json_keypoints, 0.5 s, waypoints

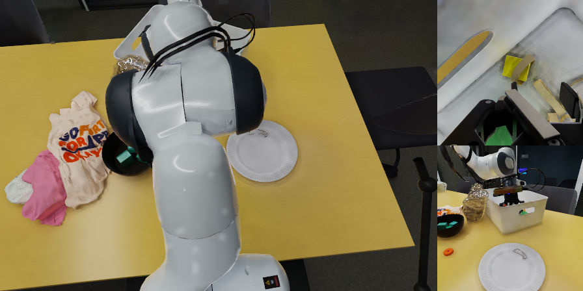R 639 -107 49, -13 -19 -97, -24 96 -15, 52. Camera -7 -8 820, 47 -9 -88, -19 -98 0
{"arm": {"points": [654.9, -84.2, 165.5, 647.6, -141.4, 54.2, 630.6, -72.3, 43.1]}}

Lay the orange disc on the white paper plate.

{"arm": {"points": [623.9, -74.2, 300.3, 618.9, -127.7, 187.2, 601.8, -58.7, 178.0]}}
